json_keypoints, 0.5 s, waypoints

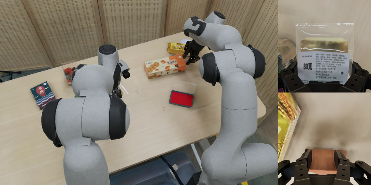R 673 -396 45, 3 36 -93, -100 0 -3, 40. L 538 76 117, 0 3 -100, -95 -31 -1, 78. Camera -148 153 1219, 50 -16 -85, -31 -95 0
{"right": {"points": [669.9, -439.1, 156.5, 703.0, -395.6, 45.6, 643.5, -395.8, 43.7]}, "left": {"points": [537.3, 72.0, 236.8, 491.3, 60.7, 116.2, 584.2, 91.2, 117.6]}}

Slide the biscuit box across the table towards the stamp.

{"right": {"points": [713.9, -355.4, 144.4, 732.3, -308.5, 31.5, 674.6, -323.3, 31.6]}, "left": {"points": [504.8, 99.2, 248.0, 480.2, 83.4, 128.0, 528.6, 115.7, 127.9]}}
